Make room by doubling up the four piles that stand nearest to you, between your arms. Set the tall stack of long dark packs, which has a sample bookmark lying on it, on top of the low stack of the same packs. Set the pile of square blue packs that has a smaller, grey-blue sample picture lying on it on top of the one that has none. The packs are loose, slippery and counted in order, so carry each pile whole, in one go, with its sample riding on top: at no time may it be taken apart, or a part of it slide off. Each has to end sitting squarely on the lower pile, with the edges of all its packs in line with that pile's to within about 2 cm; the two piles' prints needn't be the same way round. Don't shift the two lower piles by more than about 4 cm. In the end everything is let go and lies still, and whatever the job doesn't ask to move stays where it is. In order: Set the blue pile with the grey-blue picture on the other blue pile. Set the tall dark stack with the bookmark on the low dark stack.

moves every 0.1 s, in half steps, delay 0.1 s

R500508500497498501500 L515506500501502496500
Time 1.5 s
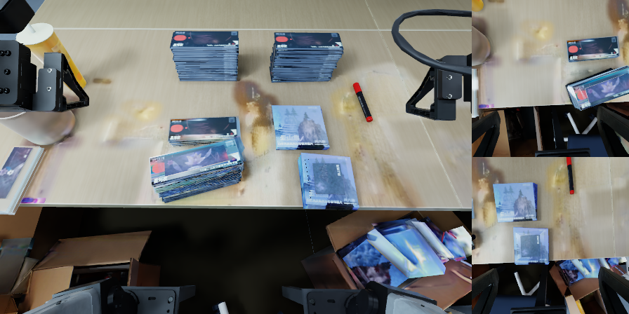C562 R574562305502589545600498499098 L432562310500588547600500499098

R500516500497498503500 L529510501504504495500
R499530502494496506496 L557518499506506487500
R499542502491492510500 L578516497510508482500
R498532506493492510500 L566504497511506485500
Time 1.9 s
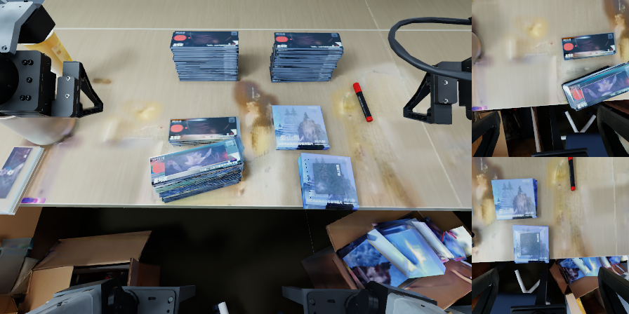C562 R574566304500591541600500499096 L439567310505589546600497495098

R496534507494490513495 L569504500512506483492
R493538508494490513495 L574508506510506480492
R494544505493490515500 L585518503509508478500
R494546506493490517495 L589516502508508475500
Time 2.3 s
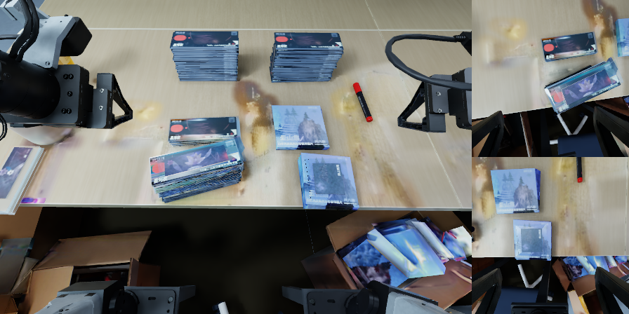C562 R574572304495593536600505502091 L451571309515587547599489489091

R495544509493490517495 L589514502506508475500
R493544508493490517500 L589512504506508473500
R491544508492490519495 L591514505504508474493
R492544506494490519495 L589516504499506475493
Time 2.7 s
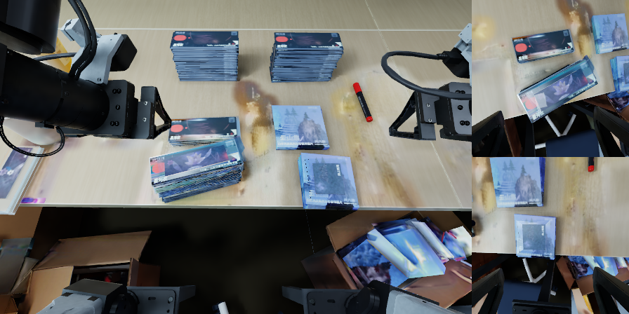C562 R574579305487594531599512504085 L465576309526585545596479483088

R492542504494490519500 L591514505499506475500
R492542504494490521500 L589518504495506475500
R491542503494492521500 L591526505493506477500
R491542503494492521500 L590528507490506478500
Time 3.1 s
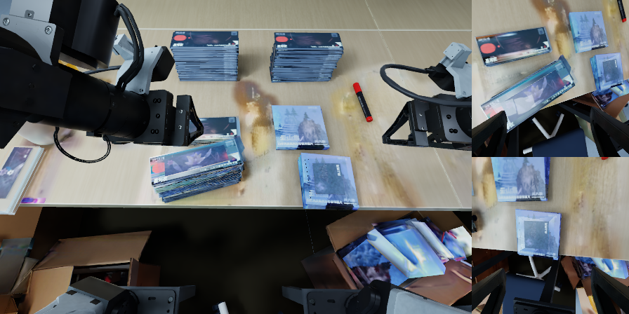C562 R575586305479594526598520506083 L479580309537583541593470478085

R489542503494492521492 L590528507488504477493
R491540503494492521492 L590528507488504479493
R491540503493494523500 L589528504487504481500
R489540501493494523500 L589530502485504481500
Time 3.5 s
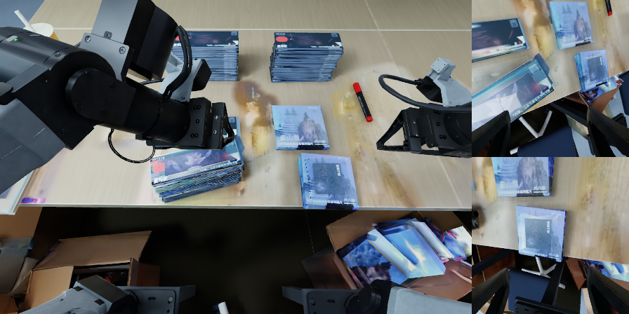C562 R575593306472593522596527507076 L492587309545583533589461477078

R489540501495494524500 L589532502484502483500
R488540498495494524500 L587532502484502483500
R488538498492496525494 L589534502482502484493
R487538500492496525494 L587534502482502484493
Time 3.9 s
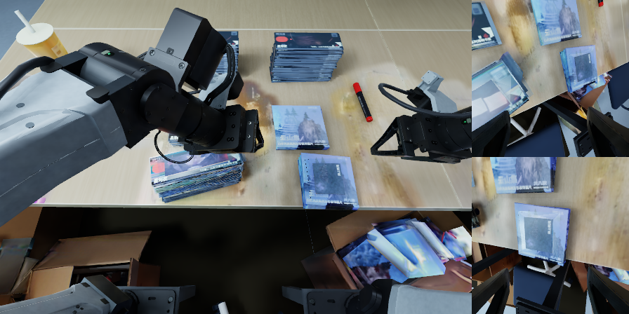C562 R575600307464592518593535507074 L506594309550583525586454478075

R486538498492496525500 L587534502484500485500
R486538498492496525500 L589528504484500485500
R487538496492498525500 L591524505486500485500
R486536498492498525500 L592524507486498485500
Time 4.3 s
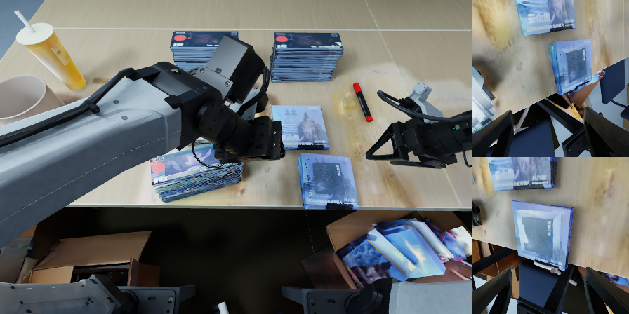C562 R575606307457589514590543506071 L518603307553583515585450483072

R485536495492498525494 L591524509486498485494
R483536495492498527494 L591524509486498485494
R483536495492498527500 L589524511486498485500
R483522495494500521500 L565510507491498487500
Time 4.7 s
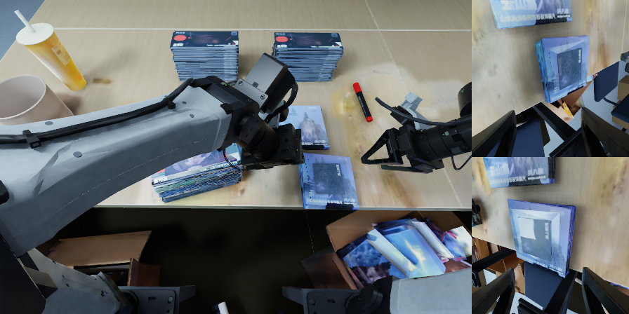C562 R574613307450586510586550505066 L530611307555583509583446487066

R483520495494500519500 L557510505491498489500
R481516492494500519500 L551510505493498489500
R481518492494500519500 L552516508492498491500
R482518490492500519500 L545516503492498493500
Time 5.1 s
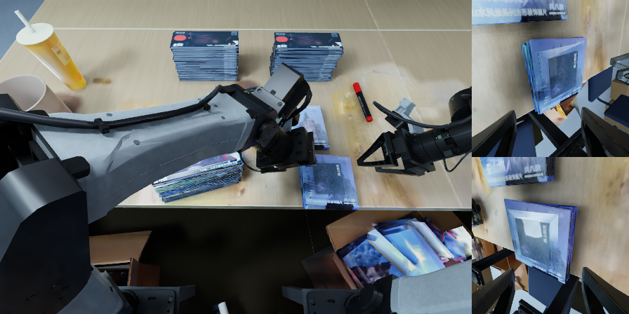C562 R573617308446584508584554504066 L536616308557582506582443491066

R484512491495500517500 L537512503494500494500
R483508493495500517500 L532504504495500494500
R484508491493500517500 L530504505495500494500
R484506491493500515500 L528504504495500494500
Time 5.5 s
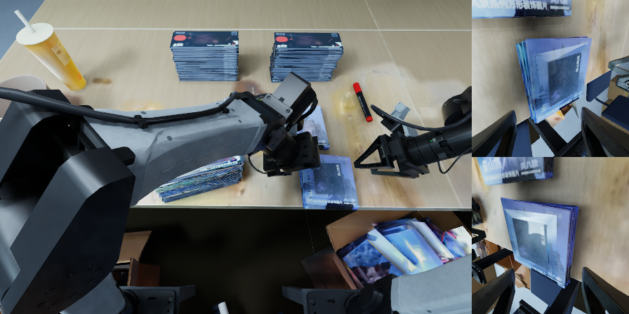C562 R573619307444582506583556503066 L539620308558582504582443493066

R484504491493500515500 L525506501495500496500
R484502491495500515500 L523506501
R484504491495500515500 L522506503
R484502491494500513500 L520502502497500497500
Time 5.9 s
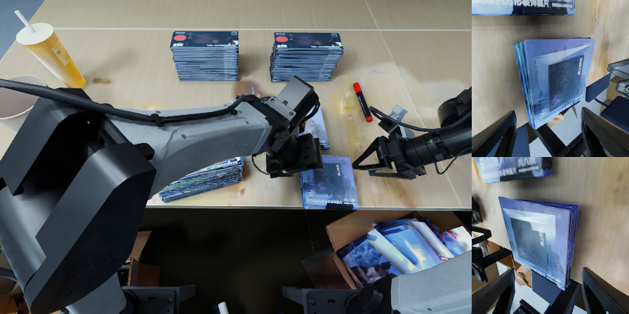C562 R573620307442582505582558503066 L541622308557582502582443495066

R486500491494500513500 L516498503
R486498491496502511500 L516494503
R486496491496502511500 L514492502
R486496491496502511500 L514492502
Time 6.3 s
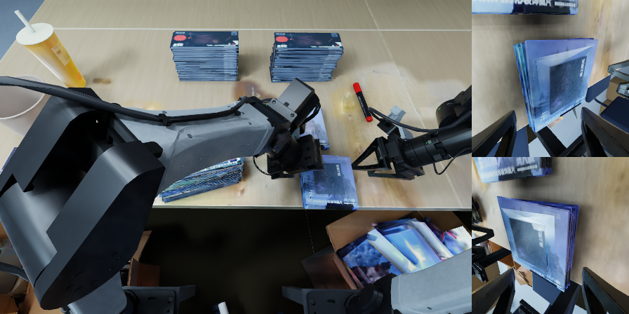C562 R573621307442581505582558503066 L541623308557582502582443496066

R485496489496502513500 L515492500
R486496490495500511500 L513494500
R489498488495500509500 L507498498
R492498491496500505500
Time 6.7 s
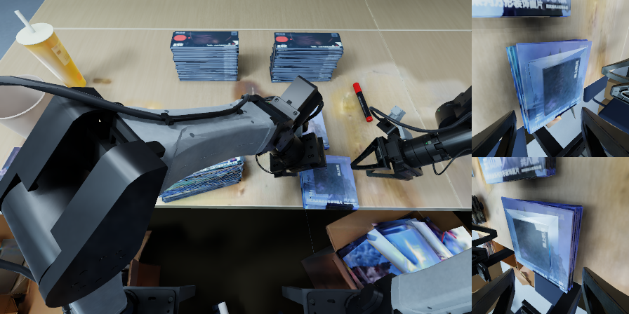C562 R571621307439579504579561502066 L543622308559581502581441495066

R495498494
hold
hold
hold
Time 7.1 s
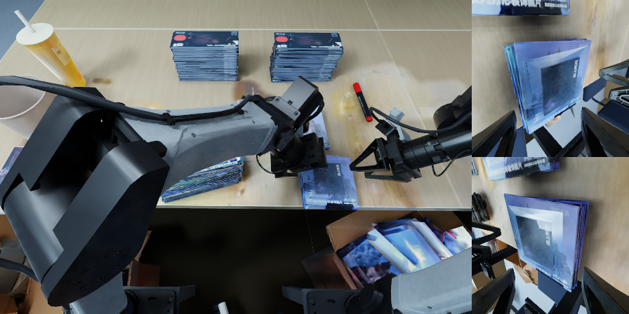C562 R570621306438578504578562502066 L543622308559581502581441496066

hold
R500506500 L498508499
R498514499 L501514498
R496522501 L503524497500498500500
R496528505501500498500 L503528497
R497528510 L501530496500496500500
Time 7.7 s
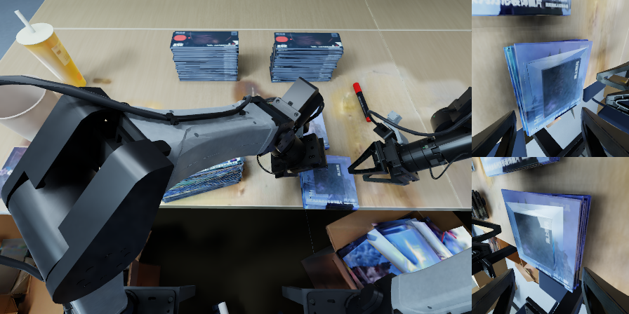C562 R570622305437578502578563501066 L544623308559580502580441496066

R498528512 L497534495
R498526512 L495534494
R498524512 L495534494
R498522512 L495530496
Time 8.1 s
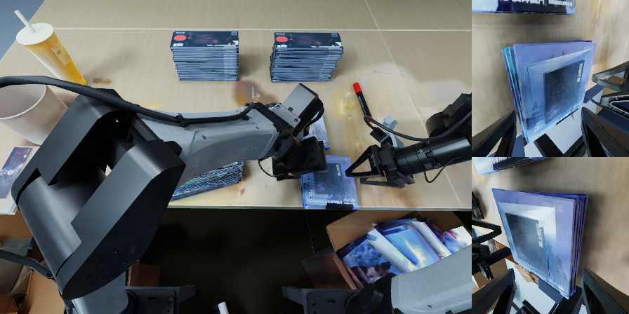C562 R570626305437578502578563500066 L545626308560580502580440497066

R496522511 L495528496
R496516511 L493524496
R496512511 L491520495
R499508510 L491518495
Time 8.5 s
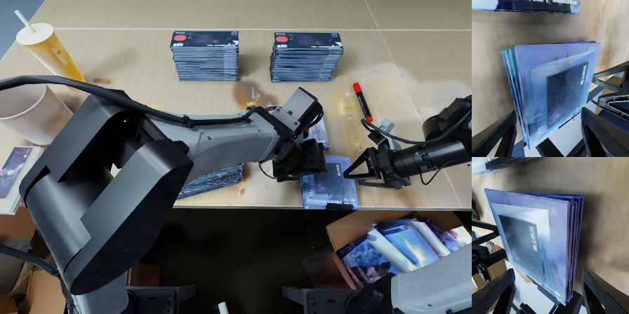C562 R569628305437578503578563501066 L545627308560580502580440497066

R499506510 L491518495
R497506510 L491518495
R497506510 L489518495
R498506508 L491516495
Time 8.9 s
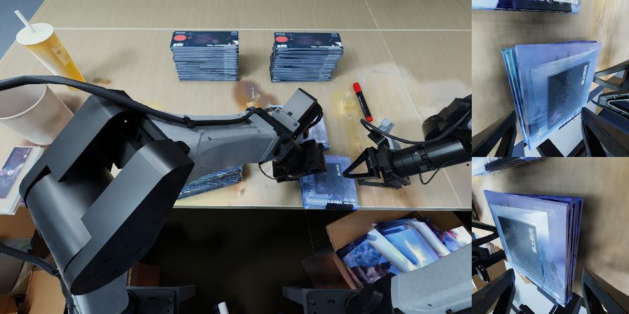C562 R569628305438578503578562501066 L545628307560580502580440497066

R498504506 L494510498
hold
hold
hold
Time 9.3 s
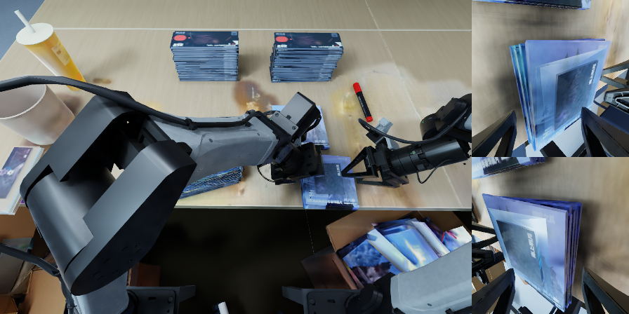C562 R569629306438578503579562501066 L544630307559581503581441497066

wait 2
R499508502 L502506501
R499518504 L504512501
R497524503 L504520499
R497524503 L503524497497498501500
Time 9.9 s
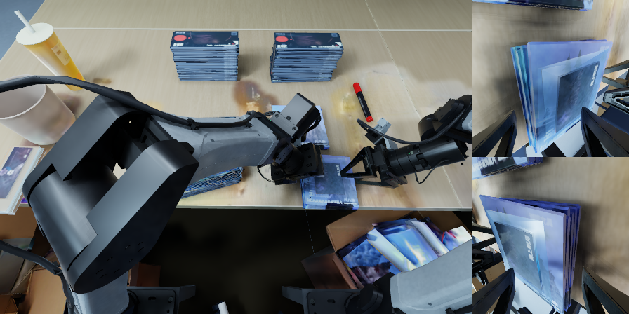C562 R569631306438578503578562500066 L544631307559581502581441497066

R497518501 L502522494497500503500
R497512501 L502520494
R492512498500500500500 L504520493
R487514496497500501500 L509522490495502503500
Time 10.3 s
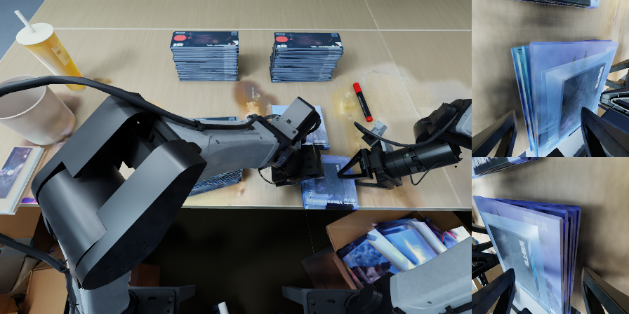C562 R568632306436577504577564500065 L545632307559581503581441498066

R481512494 L516518490496502501500
R478510491496498501500 L520514489496504499500
R478508489496496501500 L523510488497504497500
R478508489495496503500 L524506489499506497500
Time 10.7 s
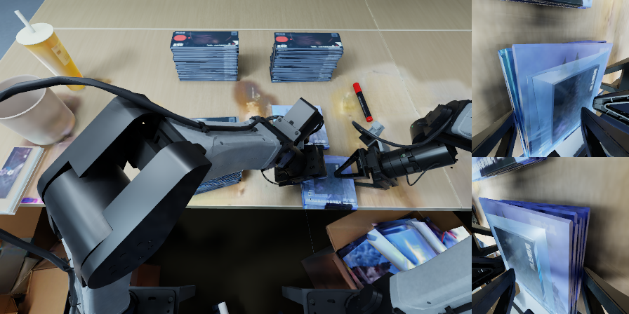C562 R566632307435576504576565499065 L547632307560580503580440497066

R471504487494496506500 L535496490500508492500
R464498482493496510500 L545486489502510486500
R463494484493496510500 L547480491503510484500
R461492484494496513500 L549474492503510484500
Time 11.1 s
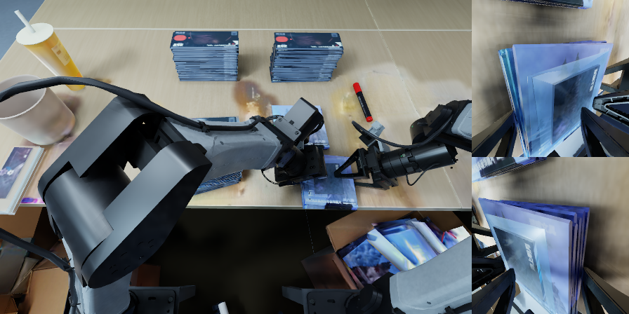C562 R566632307435576504576565498065 L547632307560580503580440497066

R461488484494496513500 L550466493505512483500
R461484484493496515500 L552460493506512481500
R459476483493498515500 L554450494506512479500
R457468483493498517500 L556440494507512477500
R457456483493498517500 L556430494507512477500
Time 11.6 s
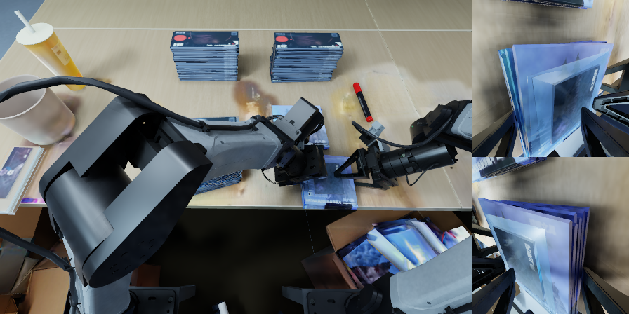C562 R566632307435576504576565498065 L547632307560580503580440498066

R456446480490498518500 L556418494507512477500
R458430481490498518500 L557404492508512475500
R460414481490500518500 L558388495508512473500
R464404489495500515500 L561374500511514472500
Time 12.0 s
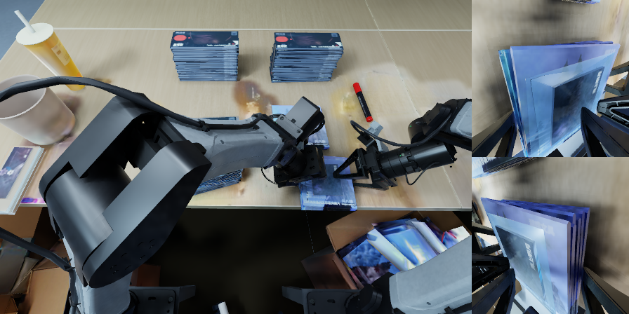C562 R564629306434575502575566498065 L546632306557582500582443500066

R466404494497500516500 L561360504514514469500
R466422494497502516500 L561366506514514467500
R465432498495502515500 L558366508517514465500
R463434503498502514500 L557366511517514465500
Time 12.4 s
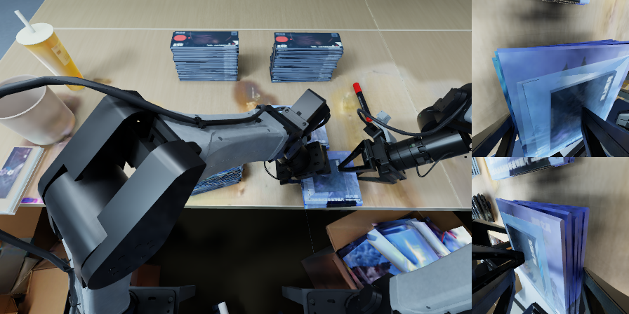C562 R564622306435576502576565498065 L546628306555583499583445500066

R465438504498502514500 L557370511518514464500
R464442510500500515500 L557374520518514464500
R460448513500500515500 L554378523518514464500
R457452531500500515500 L547384538518516464500
